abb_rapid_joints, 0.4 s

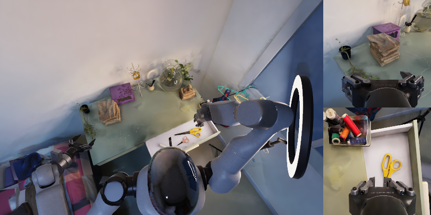R joints 88 76 -148 127 -112 4 22, 355 -240 135, 13 3 -99, -97 -20 -13, 26. L joints 141 -54 -112 -121 -53 34 51, 302 469 232, 77 -30 -56, -36 -93 1, 102. Camera -16 23 1170, 45 -3 -89, -9 -100 -1
T_ROB_R: MoveAbsJ [87.7,76.0,-147.7,127.4,-112.5,3.6,22.0], vmax, fine, tool0;
T_ROB_R: g_MoveTo 25.6;
T_ROB_L: MoveAbsJ [141.4,-53.5,-112.2,-120.7,-53.1,33.8,51.1], vmax, fine, tool0;
T_ROB_L: g_MoveTo 101.8;

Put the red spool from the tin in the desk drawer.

T_ROB_R: MoveAbsJ [90.6,79.1,-152.6,126.9,-133.8,0.7,18.4], vmax, fine, tool0;
T_ROB_R: g_MoveTo 25.5;
